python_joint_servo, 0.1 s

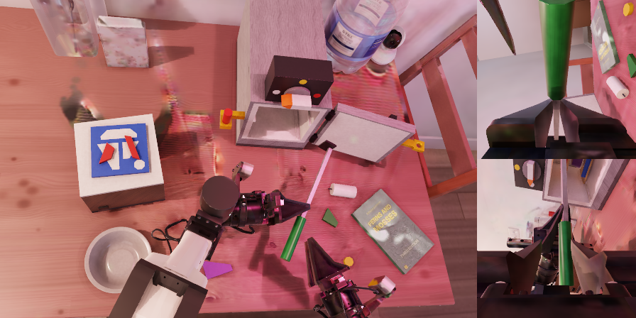R joints 63 89 19 68 42 81, 263 -40 168, 93 35 -4, 2 -17 -98, 34. L joints -27 115 54 55 61 -75, 336 -40 158, 4 -100 -5, 15 6 -99, 8. Camera 147 201 847, 38 -16 -91, -6 -99 15
right.servo_j([1.093, 1.550, 0.333, 1.189, 0.740, 1.411])
right.gripper.move(0.034)
left.servo_j([-0.474, 2.003, 0.947, 0.961, 1.057, -1.312])
left.gripper.move(0.008)

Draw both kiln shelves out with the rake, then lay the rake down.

right.servo_j([1.117, 1.589, 0.329, 1.261, 0.774, 1.420])
right.gripper.move(0.036)
left.servo_j([-0.470, 2.025, 0.940, 1.071, 1.058, -1.407])
left.gripper.move(0.000)
